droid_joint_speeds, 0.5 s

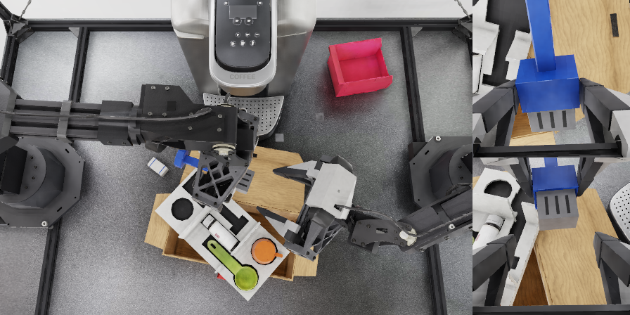R joints 29 -8 35 -73 47 100, -56 -43 228, 37 78 -50, 91 -42 0, 61. L joints -2 15 -11 -1 87 -158, -21 29 203, -1 2 -100, 91 -41 -1, 45. Camera -165 1 815, 27 2 -96, 1 -100 -2

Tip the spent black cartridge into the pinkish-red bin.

[0.00, 0.00, 0.00, 0.00, 0.00, 0.00, 0.15, 0.00, 0.00, 0.01, 0.00, -0.01, -0.01, 0.56]
